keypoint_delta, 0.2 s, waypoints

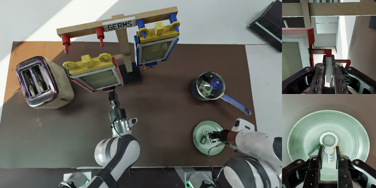R 420 687 -124, 0 100 -5, 95 2 30, 24. L -133 568 118, -27 4 96, -1 100 -4, 12. Camera 763, 2 99 15, 100 -2 0

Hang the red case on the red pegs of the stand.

R500500500 L506493505510478504509503501
